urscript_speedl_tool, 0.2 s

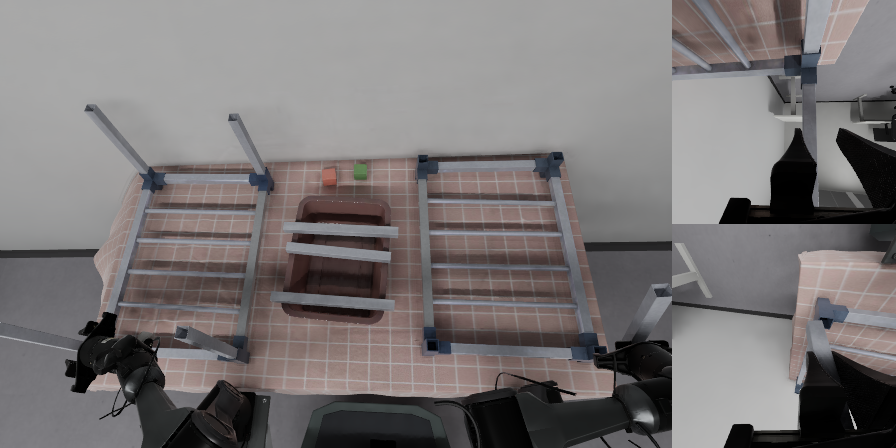R 451 772 96, 23 89 39, -97 25 2, 20. L -584 770 108, -85 51 16, -19 0 -98, 49. Camera 941, -8 90 42, 100 9 0

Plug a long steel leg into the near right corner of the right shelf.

speedl(in_tool([0.001, 0.002, 0.000, 0.00, 0.00, 0.00]), a=5) # right
rq_move(255) # right
speedl(in_tool([0.000, 0.000, 0.000, 0.00, 0.00, 0.00]), a=5) # left
rq_move(127) # left
